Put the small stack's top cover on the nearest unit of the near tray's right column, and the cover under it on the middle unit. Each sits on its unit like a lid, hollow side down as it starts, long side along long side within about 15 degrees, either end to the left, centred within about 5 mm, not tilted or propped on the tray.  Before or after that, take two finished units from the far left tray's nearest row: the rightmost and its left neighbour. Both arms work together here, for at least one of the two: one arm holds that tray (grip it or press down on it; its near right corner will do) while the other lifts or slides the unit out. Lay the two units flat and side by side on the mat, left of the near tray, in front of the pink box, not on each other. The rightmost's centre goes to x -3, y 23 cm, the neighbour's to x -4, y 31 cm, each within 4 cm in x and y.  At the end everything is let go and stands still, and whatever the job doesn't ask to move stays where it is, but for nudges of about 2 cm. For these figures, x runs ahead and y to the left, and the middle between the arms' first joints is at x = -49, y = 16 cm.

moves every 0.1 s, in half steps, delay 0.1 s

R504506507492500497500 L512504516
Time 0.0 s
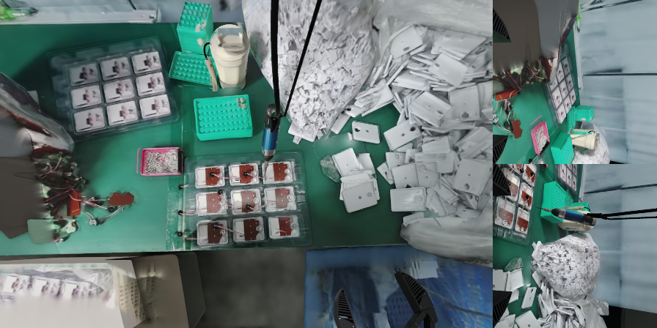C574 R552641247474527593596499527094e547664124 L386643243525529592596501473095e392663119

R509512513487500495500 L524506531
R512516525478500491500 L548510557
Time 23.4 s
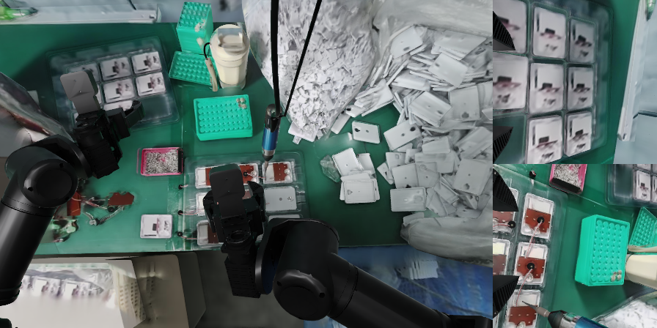C574 R492669285485578560597500525068e573614208 L424679336483573566597500525082e403626219

R413502590522486509492 Le493488504
R426512599519488506492 L489498501
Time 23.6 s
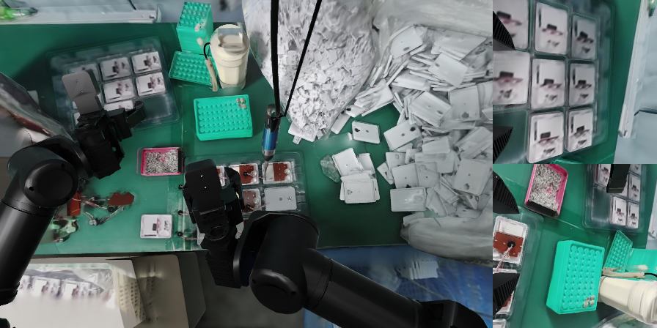C574 R481668293477571566595501532064e567617212 L425679336484573566597499525082e403626219

R435512608519490506492 L496500500
R433508609517488507492e418522529 L501504497
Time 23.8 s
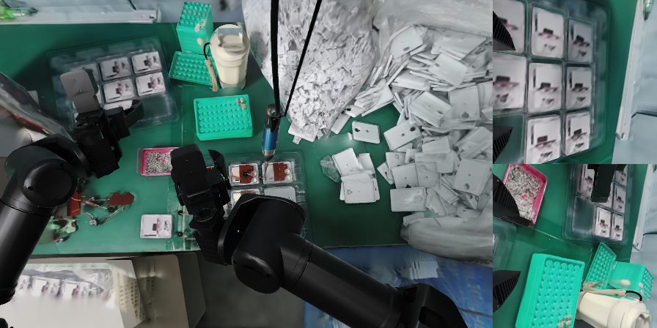C574 R473670303472566570593501536059e559618216 L424679336482573566597500525082e403625219

R437512607516488505492e410522526
R440518603515492508492
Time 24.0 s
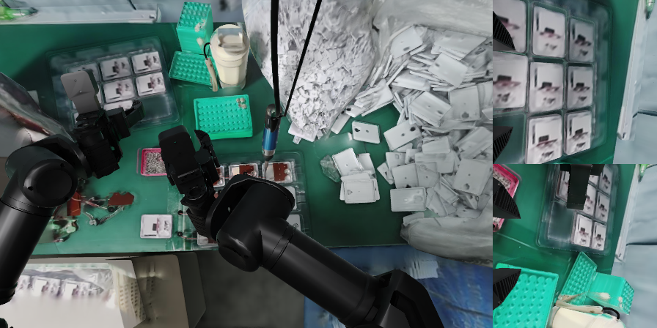C574 R465670315467560573591500542054e550620219 L424679336483573566597500525082e403625219

R456536587510496506492
R471554572504498500492
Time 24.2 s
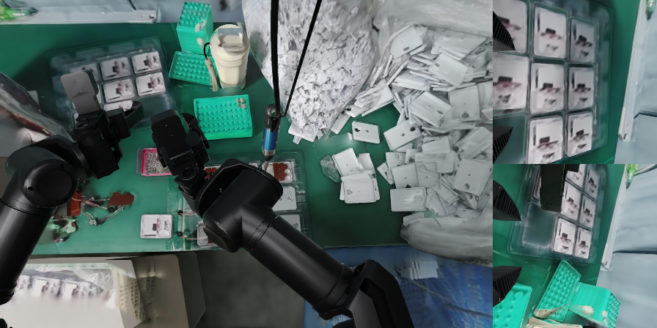C574 R459672324462555574589501545049e541621221 L424680336483573566597500525082e402625219

R485558556502502499492
R490554543500502500492
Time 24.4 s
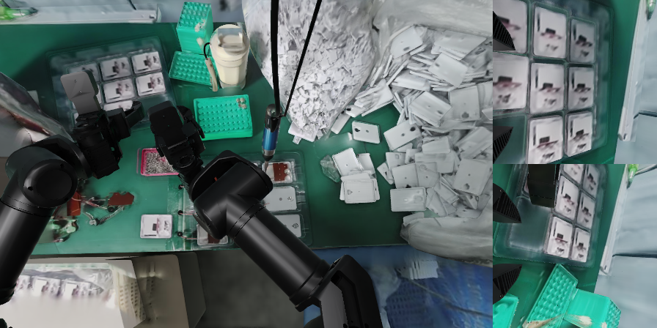C574 R455678331461554574589500546045e531622222 L424680336483573566597500525082e402625219

R499546525500502500492 L496514511500504500500e503484505
R504536509499502498492 L492530520500508500500e512478510
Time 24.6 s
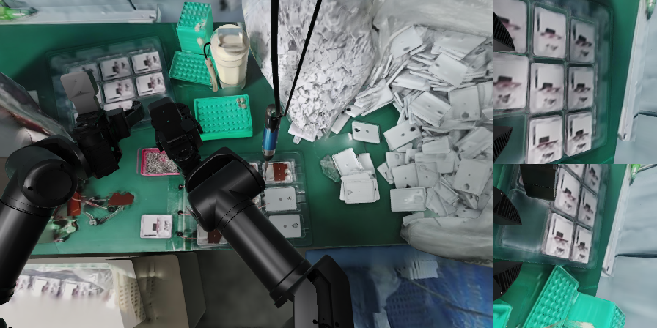C574 R454683335461554575589500546040e524623222 L425680336484573566597499524082e402625219

R505522502500502500492 L480534514499504503500
R503512501500502500492 L489532505
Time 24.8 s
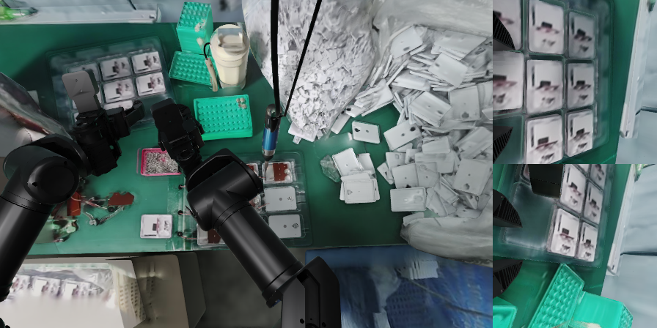C574 R455686335462555575589500545035e521624221 L423683338485573567598499522082e403623220

R500506500500500500492 L503522501
R502506499500500500492 L502514499
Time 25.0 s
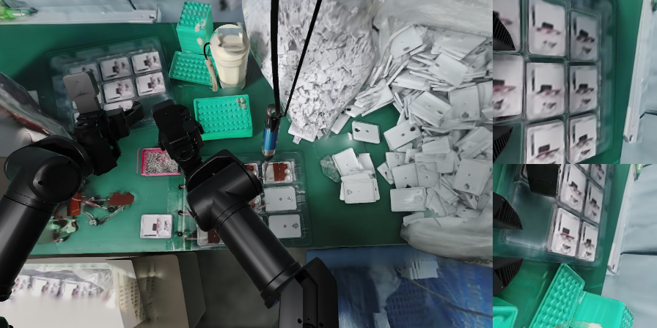C574 R454686335462554575589500545031e520624221 L423685339485573567598499522082e405622220

R504506498500500500492 L511512499
R504506498499500498492 L518512500
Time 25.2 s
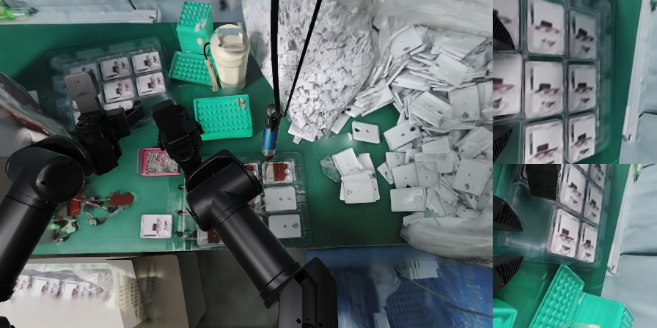C574 R454686335461554575589500546025e520624221 L423685339485572567597499522082e406622221

R504506500499502498492 L524510499
R504506500499502498492 L521510498
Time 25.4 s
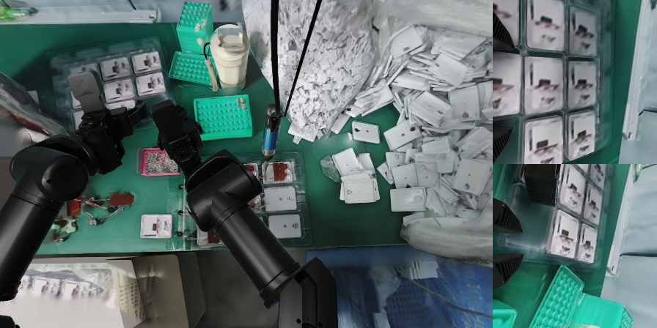C574 R454686335461554575589500546022e520624221 L425686339485573567598499522082e408622221

R504506500499500498492 L512504501
R506506499500500500492 L510500502
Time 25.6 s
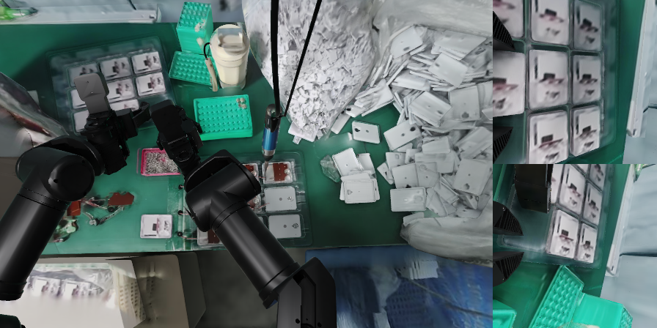C574 R454686335462554575589500546017e520624221 L426687339485573566598500522082e410621221

R506506499499502498493 L503502501
R506508499499502498495 L500504500
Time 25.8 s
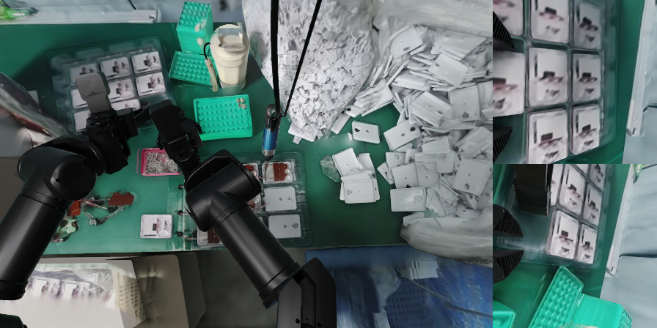C574 R454686335462554575589500546012e520624221 L427687339485573566598500522082e411621221

R504506498498500501495 L497506499
R504506498498500501495 L496508497
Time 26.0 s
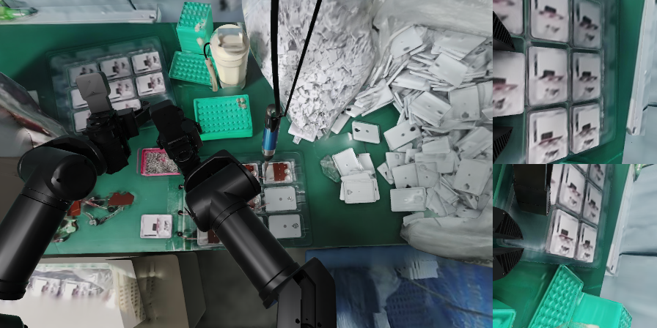C574 R454686335462554575589500545008e520624221 L427687340485573567598499522082e411621221

R506506499497500499495 L496506497
R506506499 L497506499
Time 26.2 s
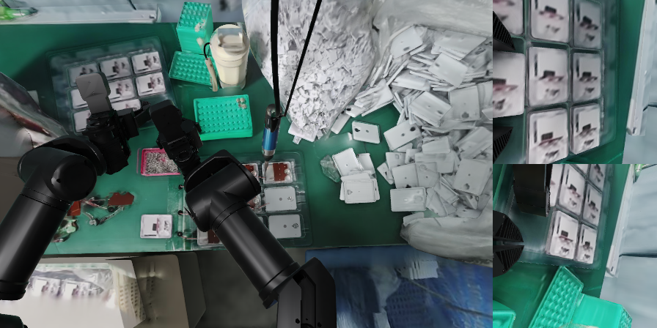C574 R453686335461554575589500546000e520624221 L427687339485573567598499522082e410621221

R506506499
R504506498
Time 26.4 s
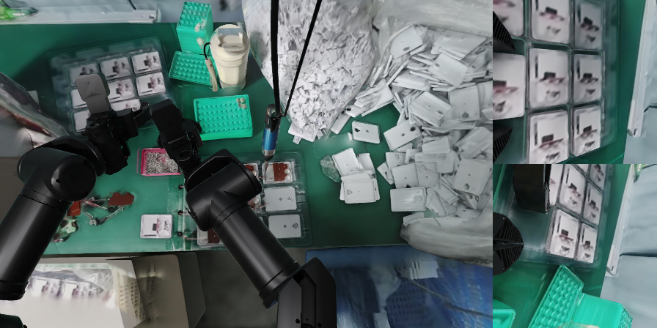C574 R454686335462554575589500546000e520624221 L426688339485573566598500522082e410621221

R504506498
R504506498500502500506
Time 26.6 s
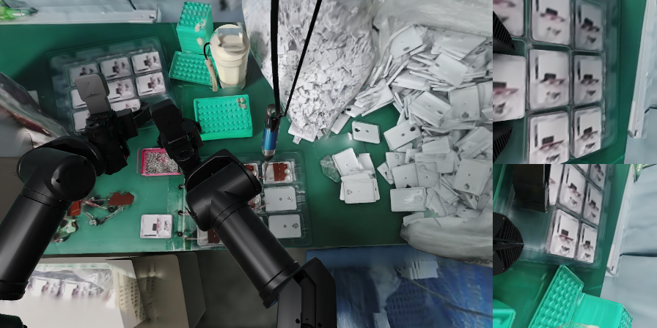C574 R454686335462554575589500546000e520624221 L426688339485573566598500522082e410621221

R504506498
R504506498
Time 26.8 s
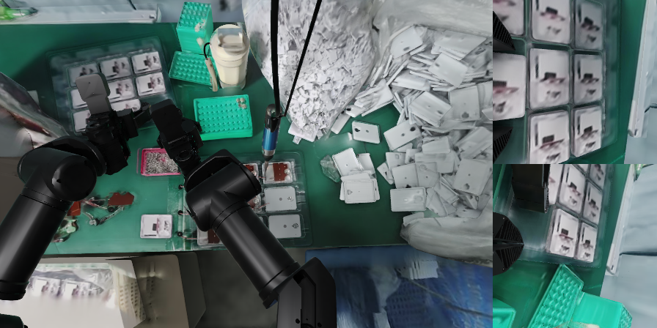C574 R454686336462554575589500545000e520624221 L426688339485573566598500522082e411621221

R504506498
R504506498
